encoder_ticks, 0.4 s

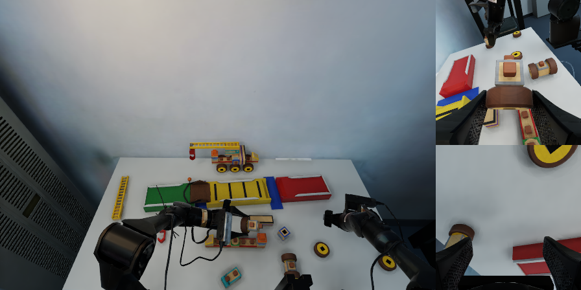R joints -6 71 -30 -21 29 27, 254 -352 96, 42 -20 -88, 29 95 -8, 82. L joints -21 92 -37 87 -61 -24, 212 4 155, 1 -93 -37, -95 10 -29, 51. Camera -112 80 872, 70 2 -72, 1 -100 -1
1982,2851,1704,1811,2381,2353,82,1806,3098,1629,3033,1352,1771,51

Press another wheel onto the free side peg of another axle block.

1918,2911,1653,1985,2591,2523,82,1806,3098,1629,3033,1352,1771,11
